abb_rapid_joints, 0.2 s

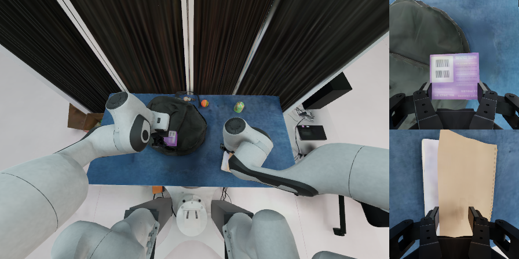R joints 97 -27 -92 -153 -57 130 20, 366 -213 76, -6 -24 -97, -18 -95 25, 42. L joints -16 -14 7 -153 -20 140 52, 402 141 178, -1 -26 -97, -100 3 0, 58. Camera 187 1 848, 36 0 -93, 4 -100 1
T_ROB_R: MoveAbsJ [97.3,-26.8,-91.9,-152.8,-57.5,130.3,19.9], vmax, fine, tool0;
T_ROB_R: g_MoveTo 42.2;
T_ROB_L: MoveAbsJ [-16.4,-13.6,6.6,-152.6,-20.3,139.6,52.4], vmax, fine, tool0;
T_ROB_L: g_MoveTo 58.0;

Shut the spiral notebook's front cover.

T_ROB_R: MoveAbsJ [108.3,-25.8,-102.0,-150.3,-58.5,132.2,23.6], vmax, fine, tool0;
T_ROB_R: g_MoveTo 43.8;
T_ROB_L: MoveAbsJ [-16.4,-14.0,6.8,-152.8,-20.3,139.1,52.9], vmax, fine, tool0;
T_ROB_L: g_MoveTo 18.0;
